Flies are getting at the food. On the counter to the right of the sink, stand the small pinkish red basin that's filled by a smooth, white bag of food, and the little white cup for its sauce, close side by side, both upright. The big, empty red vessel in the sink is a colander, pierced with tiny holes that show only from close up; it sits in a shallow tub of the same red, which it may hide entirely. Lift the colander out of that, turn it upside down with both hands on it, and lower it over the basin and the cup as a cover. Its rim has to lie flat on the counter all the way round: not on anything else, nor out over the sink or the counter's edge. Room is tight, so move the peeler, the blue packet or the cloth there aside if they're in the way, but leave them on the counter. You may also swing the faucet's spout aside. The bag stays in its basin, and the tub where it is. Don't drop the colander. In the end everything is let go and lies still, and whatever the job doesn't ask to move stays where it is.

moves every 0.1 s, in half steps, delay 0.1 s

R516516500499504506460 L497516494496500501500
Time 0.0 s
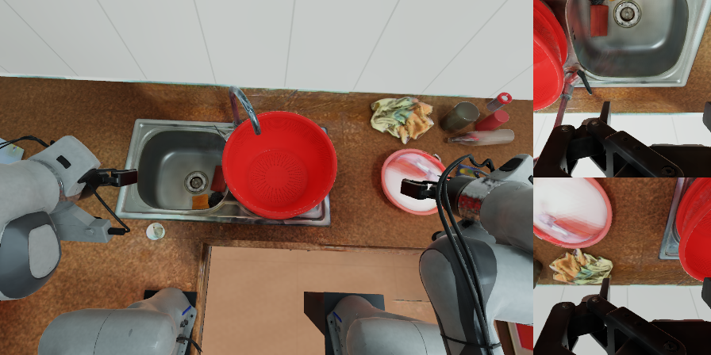C571 R591642295503588548400501504087e570597146 L414643303503589545400500506088e418596154

R530530500499506510460 L497534490490500501500
R550550499498510518460 L494554483486498500500
R567562501497514523469 L489566479482498500500
R583576503497516527479 L487576476478498501500
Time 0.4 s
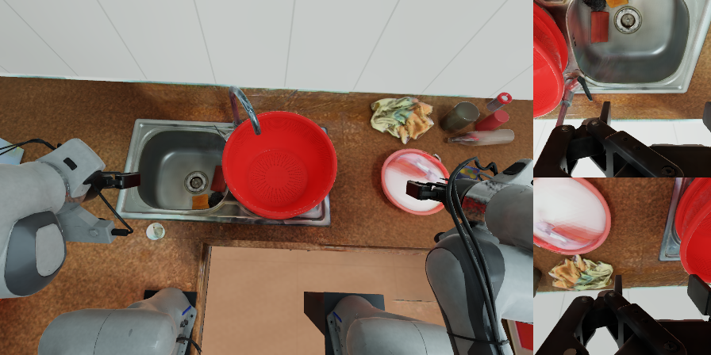C571 R595647294498588547401494508056e571596147 L414649301503591541400500506088e418595155

R593584504496516529488 L484584472476498501500
R604594506496518531500 L482592468472498502500
R612602505495520535500 L481600464470498502500
R622612506493522539500 L479610462466498502500
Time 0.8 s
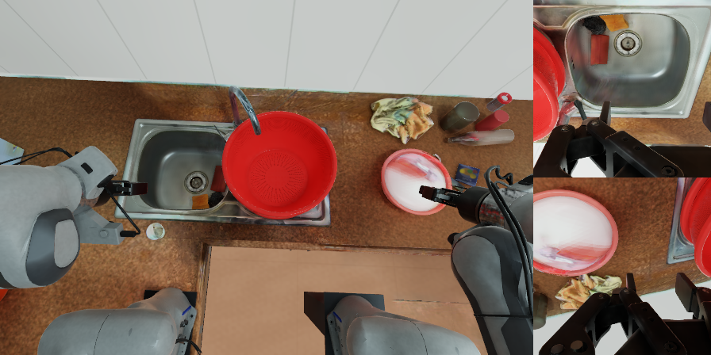C571 R607659294488588546404478517044e575590153 L413662298502595530400501504088e419591159

R632622507491524541500 L479616460464498503500
R642626507491524541500 L477620461464498505500
R647628513489524542500 L475620463464498505500
R645626515489524540500 L476616469466498504500
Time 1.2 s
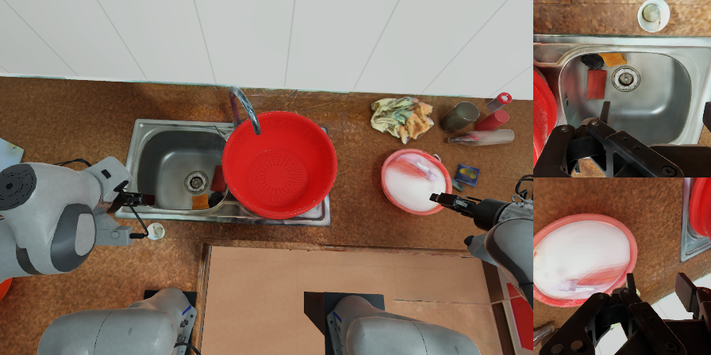C571 R624677293472583548416455529044e586582167 L411680291501599513400501503088e420585167

R645622515487522536500 L476610473470498502500
R635612514486518530500 L479602477472498502500
R605576512488512518500 L482570486480500503500
R586556511489506511500 L482566488482500502500
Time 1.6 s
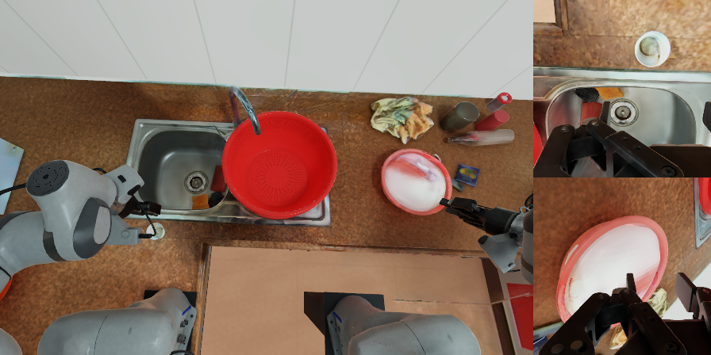C571 R641695293461577550431440540044e601577186 L410695286501600498400501502088e420577179

R568534509491504509500 L483542496488500504500
R570540507494506515500 L483544494488500504500
R573548504496508519500 L483550492486500504500
R571550505499510522500 L483554490484500502500
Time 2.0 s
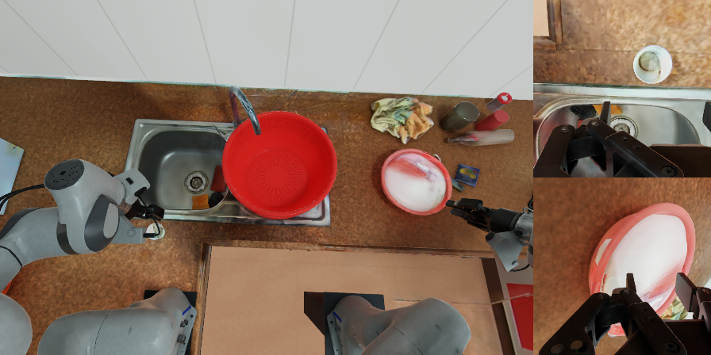C571 R651702294460578548436439546044e610578198 L409702284501600491400501501088e419573189

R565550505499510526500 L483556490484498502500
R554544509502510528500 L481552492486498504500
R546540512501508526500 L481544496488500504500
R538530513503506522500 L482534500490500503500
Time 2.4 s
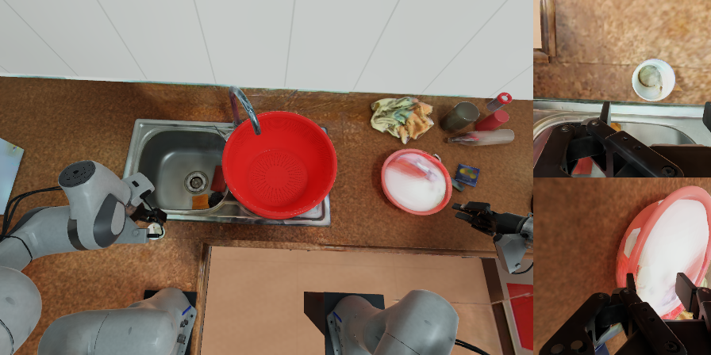C571 R659710293456575549444434550044e621585198 L408710281501599484400501501088e419571198

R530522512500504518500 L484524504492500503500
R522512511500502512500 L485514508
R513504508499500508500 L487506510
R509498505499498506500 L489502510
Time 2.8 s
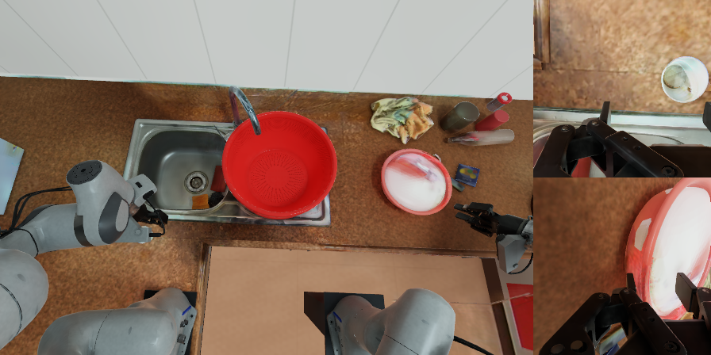C571 R662713294453571552449430551044e628590196 L408713280501598481400501500088e419570204

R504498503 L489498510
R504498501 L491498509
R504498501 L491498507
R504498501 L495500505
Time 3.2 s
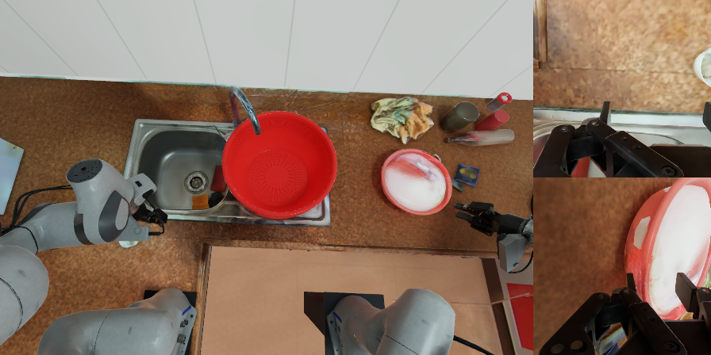C571 R663713294452571551450430551044e629591195 L407713281500598481400500501088e418570205

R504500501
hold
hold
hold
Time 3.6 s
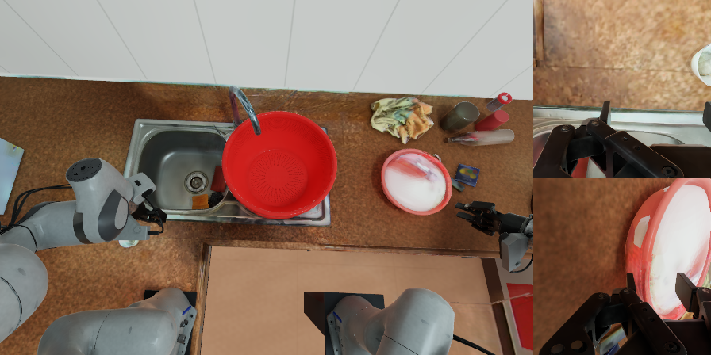C571 R663713294451571550450429551044e630592196 L406713281500598481400500501088e418570206

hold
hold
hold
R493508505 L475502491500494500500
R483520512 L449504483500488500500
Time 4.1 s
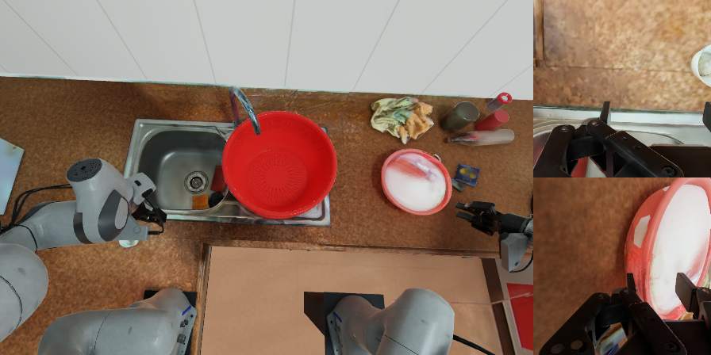C571 R663713295450571551451429550044e630592196 L406713281500598481400500500088e418570206

R480526517 L422506474500482500500
R478532519 L409508470500478500500
R484530516 L422508472500482498500
R486532516 L428522471500486498500
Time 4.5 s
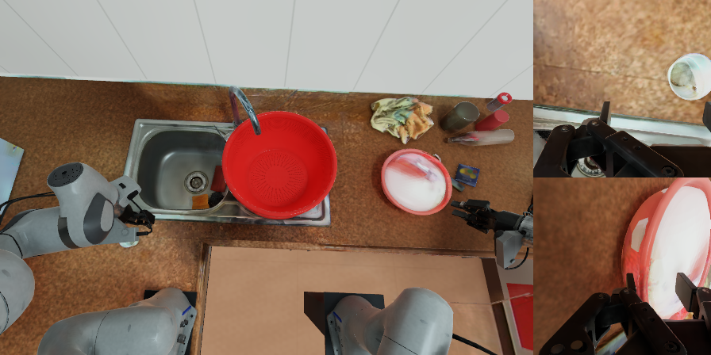C571 R660715297449570550451428550044e632594196 L394714277501598481401499489088e418570206

R486530514 L430532471500488498500
R489526511499504496500 L442534475500492498500
R489526510499504496500 L461546477
R491524509499504496500 L480552483
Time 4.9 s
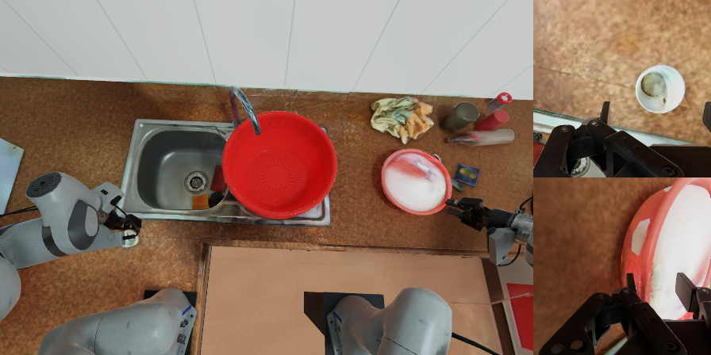C571 R658718299448570550451428550044e633595197 L385718274503598481402499482088e416569210

R491522507499504496500 L490554485
R495518505499504494500 L496542486
R495518505499504494500 L500538486
R496516503499504494500 L502532488
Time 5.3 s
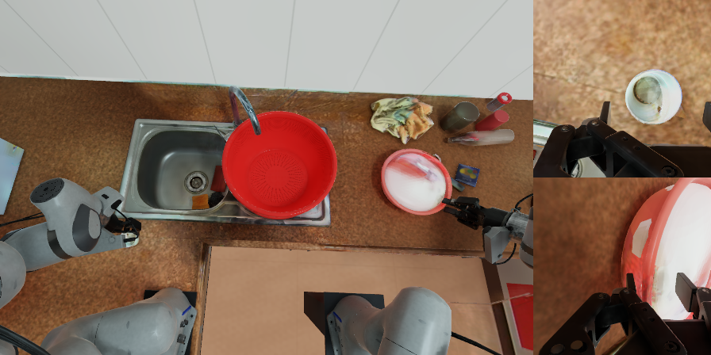C571 R657719300449570550451428550044e634596197 L384724273502598481402499482088e414569218

R494516503 L503530490
R494516503 L505526489
R496516503 L505522489
R496516503 L507520491
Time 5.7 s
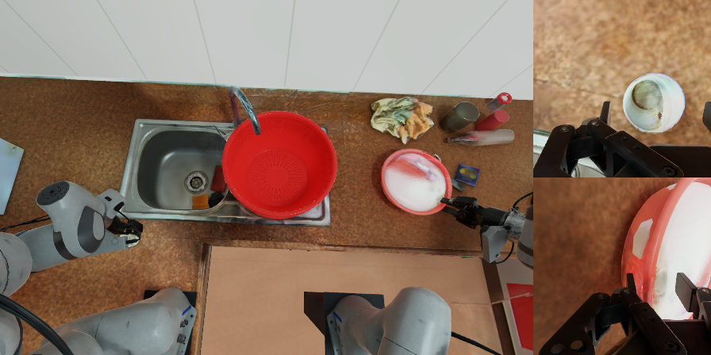C571 R657720301449570551451428550044e635597197 L383728272502598480402498482088e413570223

R496516503 L507520491
R496516503 L509522491
R496514501 L509518491
R498512500 L509512493
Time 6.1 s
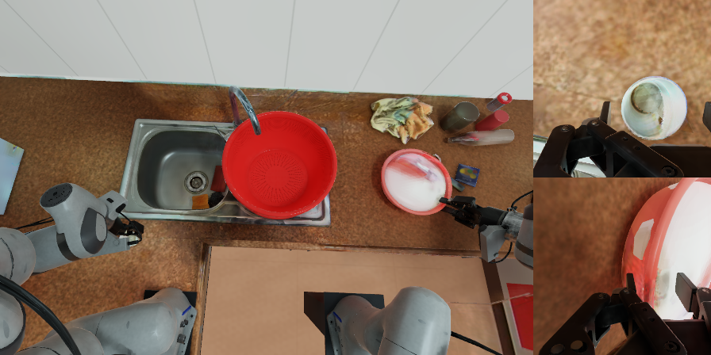C571 R656721301449570551451428550044e635597198 L383731271501598480402498482088e412570226

R498510498 L509506495
R500510498 L510502497
R500510498 L510502497
R498508498 L510502497
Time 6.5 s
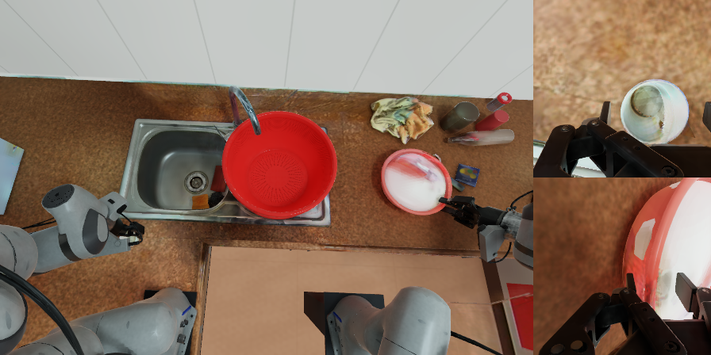C571 R656722301450570551451429550044e635597198 L383731271502598480402498483088e412571227

R498506498 L510500497
L508500497
L506500499
L504498501
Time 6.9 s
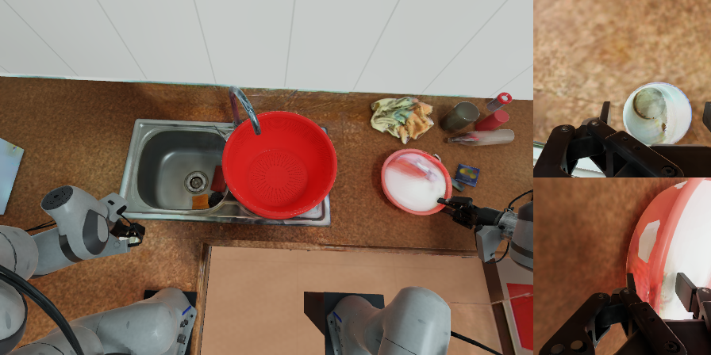C571 R656723301451571551451429551044e635597198 L384732271503598481401500483088e412571227

L502498502
hold
hold
hold
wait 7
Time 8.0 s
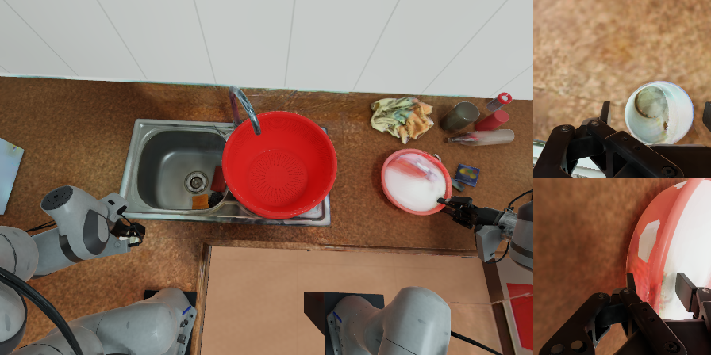C571 R656723301451571551450430551044e635597198 L384731271503598481401500483088e412571227

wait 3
R500498498500500500460 L500500500500500500460
R500498498500500502460 L500500500500500500460
R500498500500500502460 L500500500500500500460
R498498500500500502469 L500500500500500500460
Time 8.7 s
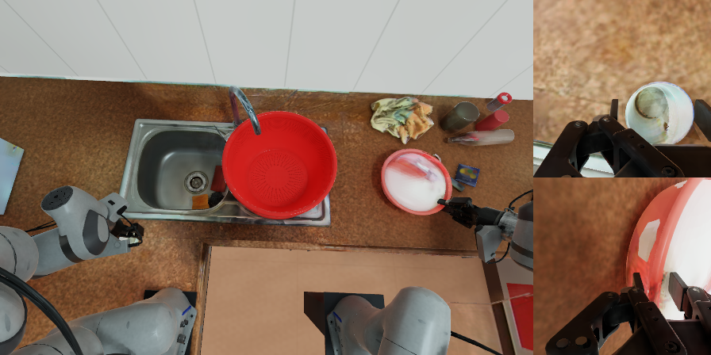C571 R656723301451571551450430551022e635597198 L384731271503598481401500483063e412571227

R498498500500498502478 L500500500500500500460
R498498500500498502487 L500500498500500500460
R498498500500498502488 L500500498500500500460
R498498500500498502488 L500500500500500500460
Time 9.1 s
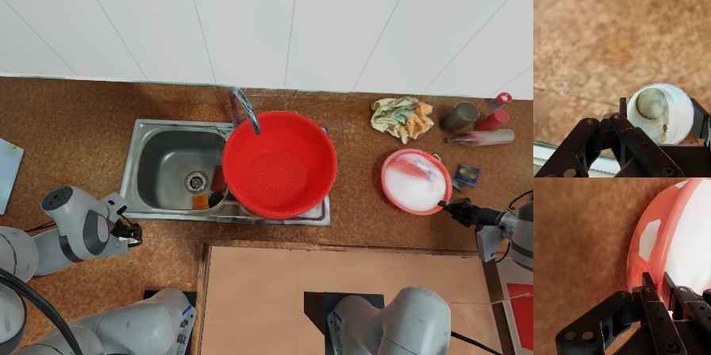C571 R656723301452571551450430551013e635597198 L384731271503598481401500483059e412570226

hold
hold
hold
hold
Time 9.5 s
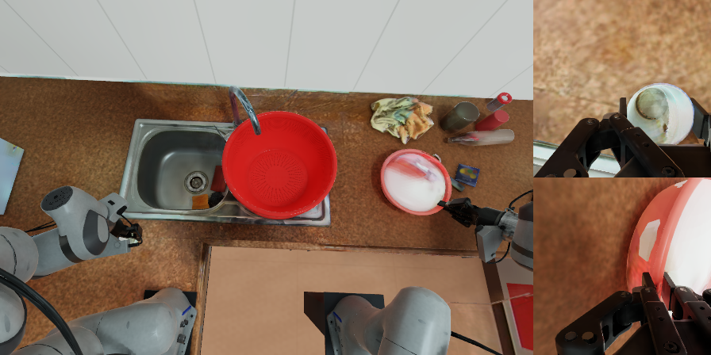C571 R656722301451571550450429551013e635597198 L384731271503598481401500483059e412570226

R498486500 L509478507500504500490
R496474501 L518454516500508500490
R490462499 L533432522500512500490
R484456498 L544416526498514500490
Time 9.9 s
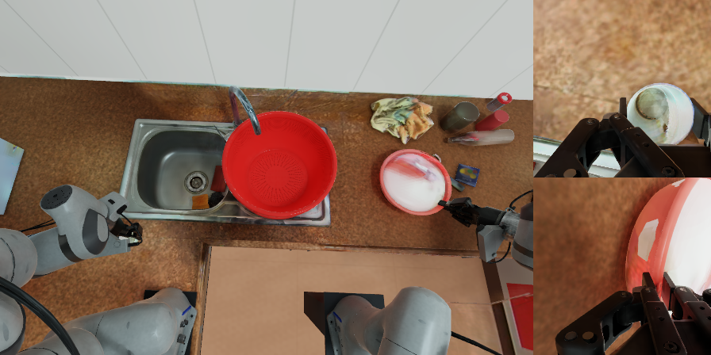C571 R656720302450570551451429550012e634596197 L386728272503598481401501486059e413570222

R481462494 L537424523498512502490
R470472490 L547428522498512502490
R460480487 L557434519499512504490
R454484490 L567440517499512504490
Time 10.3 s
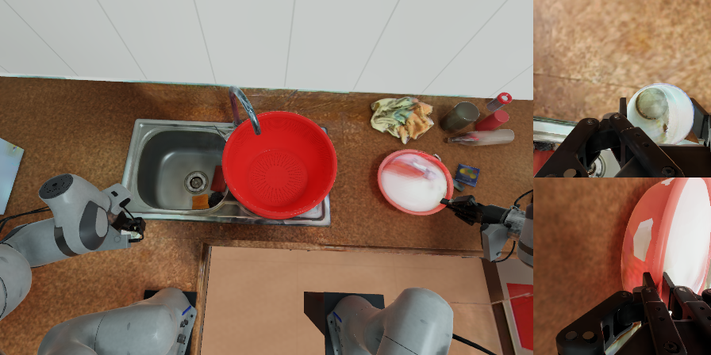C571 R653716301450570550450429549012e632594196 L393718276502598482400501494059e416569210

R453488492 L579444516498512502490
R455490496500506500490 L586450513498512502490
R460494499500508498490 L592454510496512503490
R470494502502508498490 L571466507496508503490
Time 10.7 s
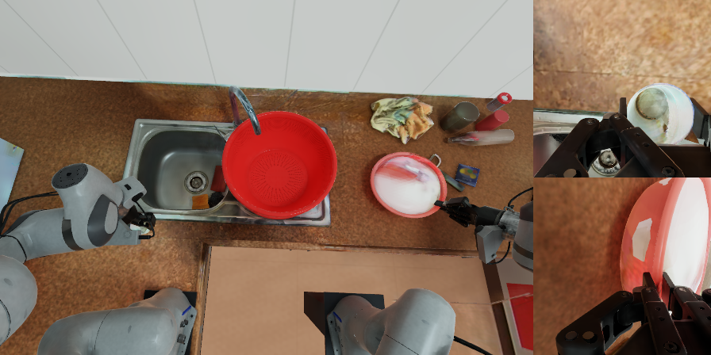C571 R647715299448570548450429550012e629591195 L405711279501598482400501502059e418570201

R474498501501508496490 L571466507496508503490
R476502501501506496490 L572464509496508503490
R474504501502506498490 L582460511496510503490
R478504501502506498490 L566464511496506503490
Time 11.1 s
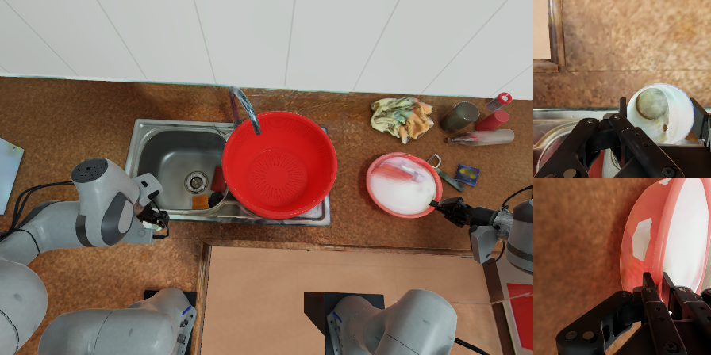C571 R643715299448571548450429550011e627590195 L416707281500598482400501508059e418571197

R482508502502506498490 L568462513498508502490
R484514502503506496490 L573462515496508503490
R486518502503506496490 L583458515496510503490
R488518502503506496490 L568464513497508504490
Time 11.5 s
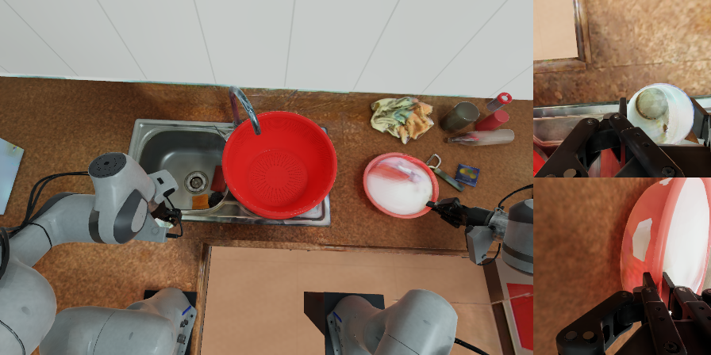C571 R641716299448570548451429551011e627590194 L427703282499598483401502514059e418572194

R490520501503504496490 L572466513497508504490
R492524503503504496490 L577466514497508504490
R492528503503504496490 L587464515497510504490
R495528505503504496490 L570470513495508505490
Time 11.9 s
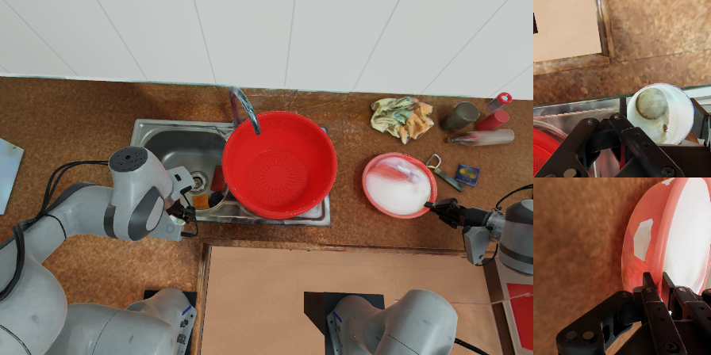C571 R640717299449571549451429551011e627590194 L438699284498599484402501520059e417572194

R495528505503504496490 L574474512495508505490
R495530507503502496490 L579476514494508503490
R495532507503502494490 L591478516494510503490
R495530509503502494490 L577482514493506505490
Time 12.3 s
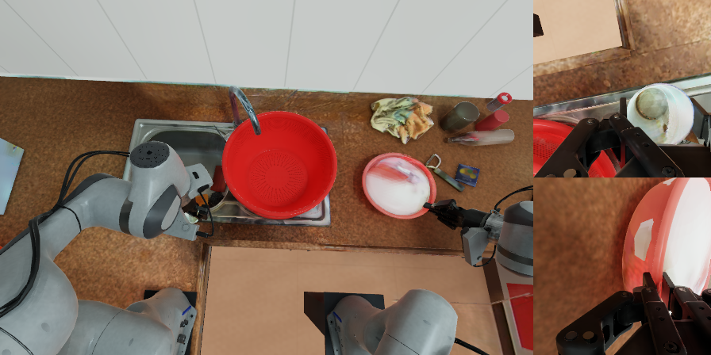C571 R640718298448570549452429551011e628591194 L448695285497599485404501526059e417571196

R497528508503502494490 L580484514493508505490
R497526506503502494490 L585486515493508505490
R499526506503502494490 L597486515493510505490
R499526506501502494490 L580490514493506505490
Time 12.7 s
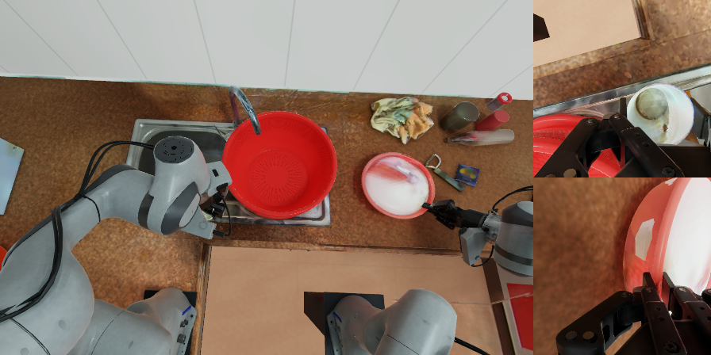C571 R639719298449570550452429551011e629592194 L460692287496599485405501532059e419570200

R499526506501502494490 L584492513493508505490
R499524506501502494490 L588494512493508505490
R499522506501502494490 L599494513492510503490
R499520506503502494490 L582496511493508505490
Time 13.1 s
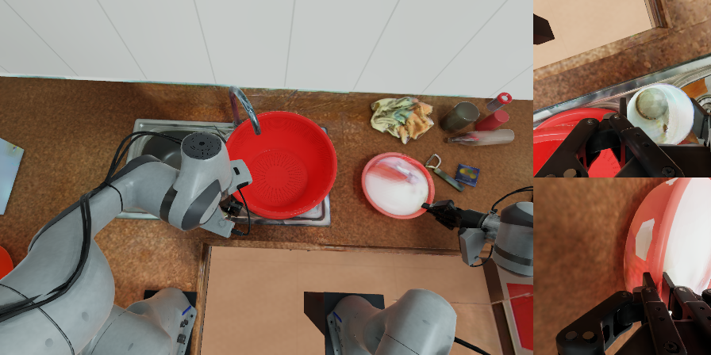C571 R639720298449570550452429551012e629592194 L471690288494599485408500538059e422570205

R499520506503502494490 L586498511493508505490
R499518506501502494490 L590500510493508505490
R499512504 L600500511493510505490
R501506504 L584502509493506505490
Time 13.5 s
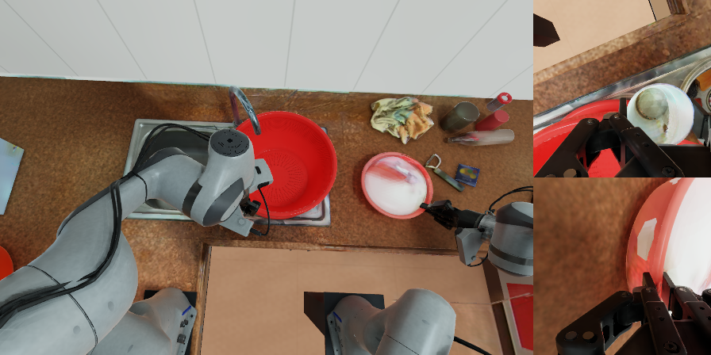C571 R639722299450571550451430551012e630593195 L483689289493599486410500544059e425569211

L588506508493508505490
L592508510495508505490
R504498499 L600506511495510505490
R504498499 L584506511495508505490
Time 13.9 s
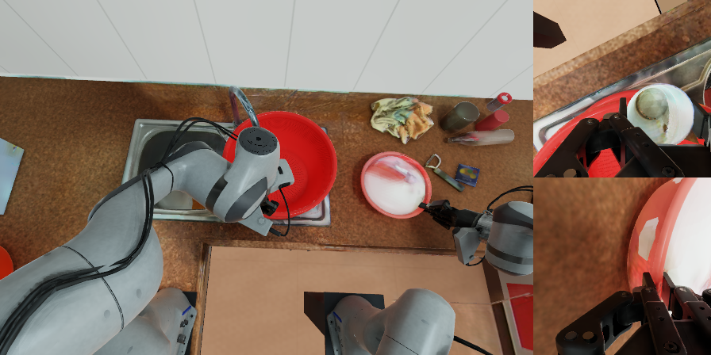C571 R639723299451571550450430551012e631593195 L495689289493599486413501549059e429569217

R504498499 L586508513495508507490
R504498499 L589510514495510507490
R504498497 L597510515497512506490
R504498497 L581510515497510508490
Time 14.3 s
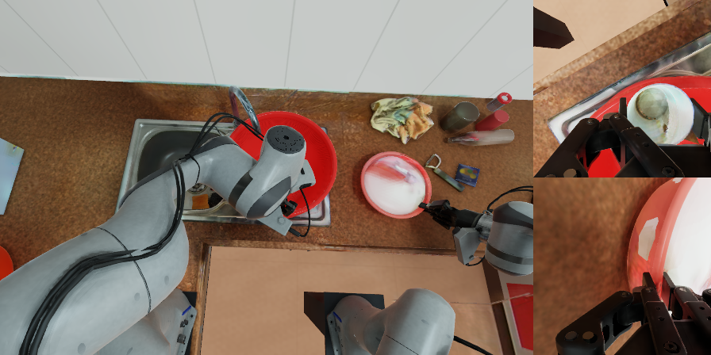C571 R639723299451571550450430551012e631593195 L507688290493599485416502554059e434571224

R504498497 L583510515497510508490
R502498498 L587510517497510508490
R502498498 L597510517497512508490
R502498498 L583510515497508508490
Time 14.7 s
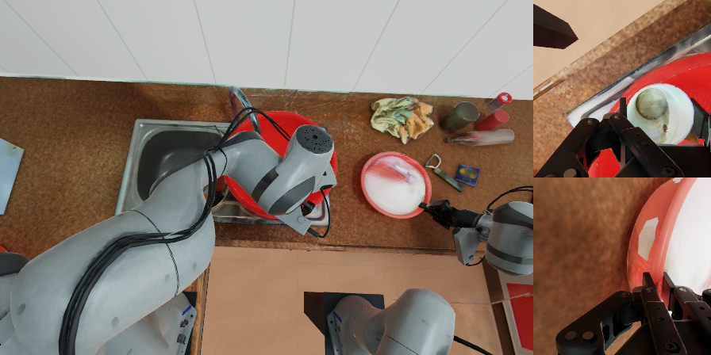C571 R639723299451571550450430551012e631593195 L519688290492599486419502559059e440573230

R502498498 L587512517497508506490
R502498498 L591514518497510506490
R502498498 L599512519497512506490
L583514517497508508490
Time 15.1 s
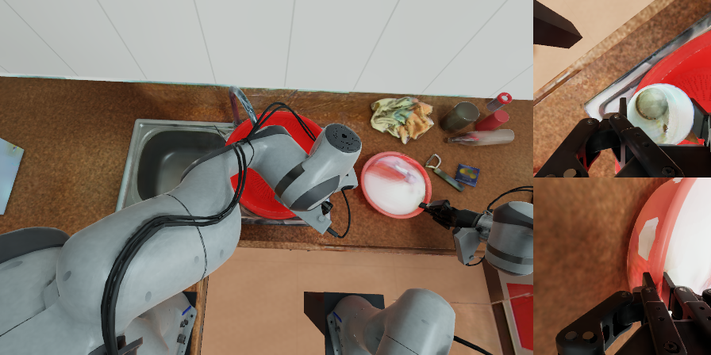C571 R639723299451571551451430551012e631593195 L531688291491599486423502564059e445576237

L587514517497508508490
L591516518499510506490
L601514519499512506490
L585514517499508506490
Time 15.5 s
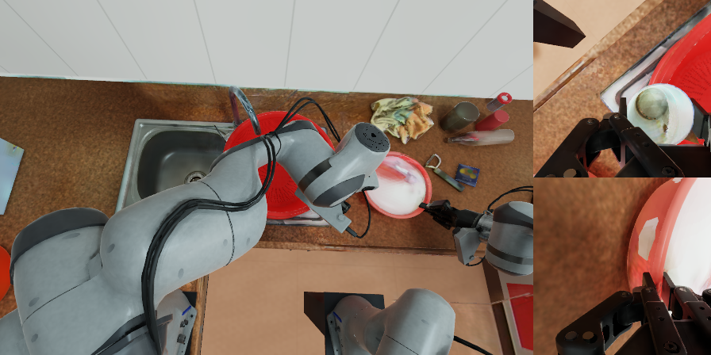C571 R639723299451571551451430551012e630593195 L542688292490599487428501569059e452580243

L587520519499508506490
L591524520499508506490
L602526521499510506490
L585526519499508506490
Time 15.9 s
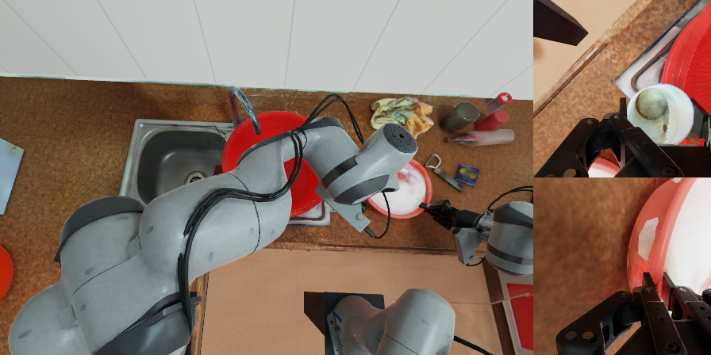C571 R639722299451571550450430551012e630593195 L554688292489599488432501574059e460586247

L585540519499508506490
L584552521499508506490
L590562522499510506490
L573556521499508506490
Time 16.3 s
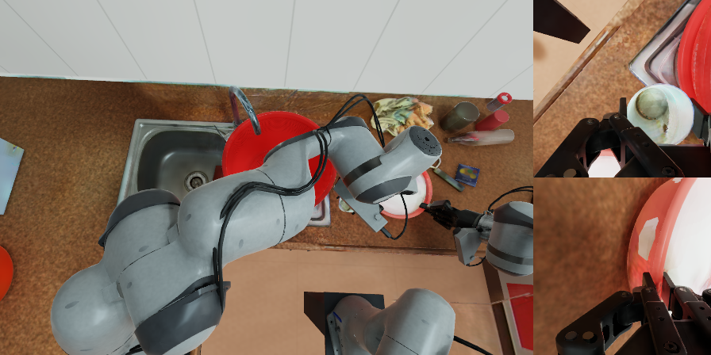C571 R639722299451571551450430551012e630592195 L565692292487599489437501577059e468594251

L565572522499508506490
L558584525499510504490
L556596525501512504490
L542580525501510504490
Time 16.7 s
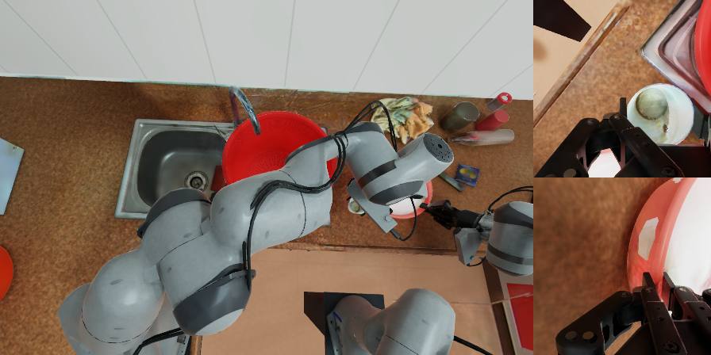C571 R640722299452571550450430551012e630592195 L573700293486598489441501581059e475604255

L539586523501510504490
L537592523501512504490
L533590524501512504490
L533598522500512502490
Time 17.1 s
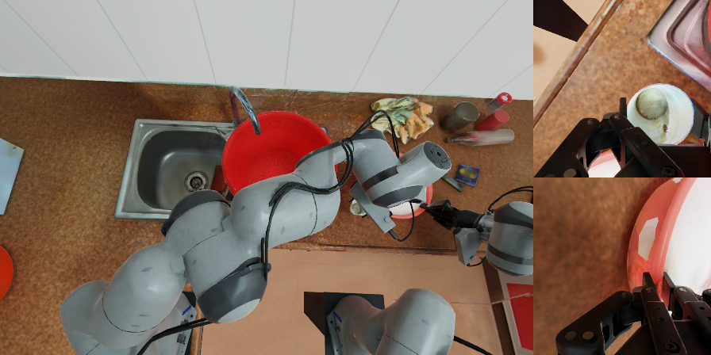C571 R640722299452571551450430551012e630592195 L578710293485598489445501584059e481612256

L533596522502512502490
L529588522502510502490
L529578524502506500490
L525570525
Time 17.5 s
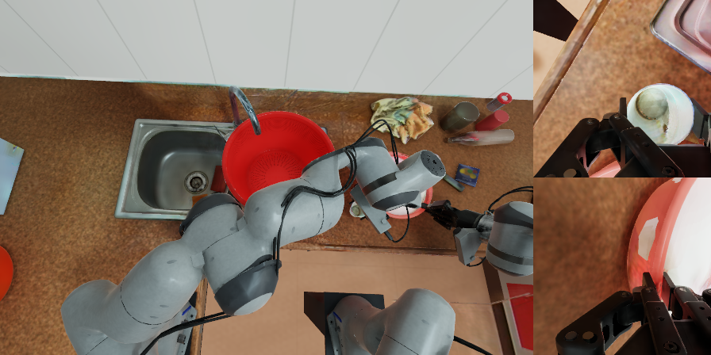C571 R640722299452571551450430551012e630592195 L581720293483598489450501586059e485620257

L522562525
L518556526
L515546522
L515542522
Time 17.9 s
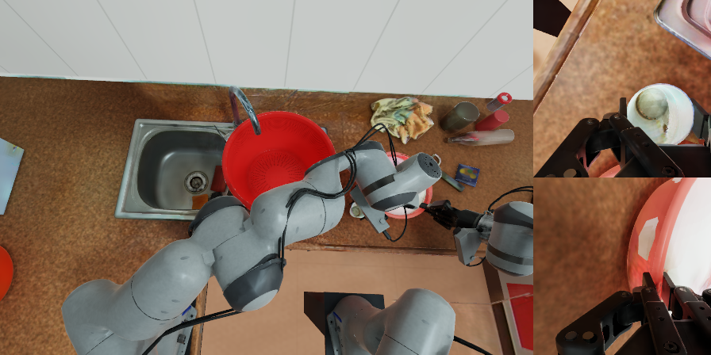C571 R639722299451571550450430551012e630592195 L582725294483598489450502587059e487626257

L517542522
L517542524
L515544524
L511542523
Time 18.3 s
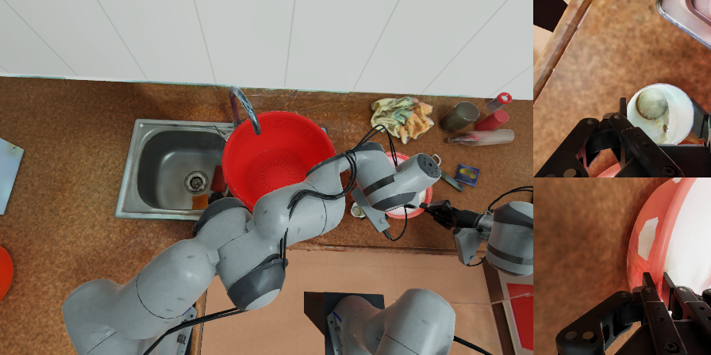C571 R639722299451571550450430551012e630592195 L584727295484598489450502587059e488629257

L507536519
L502532518
L498526516
L496524517
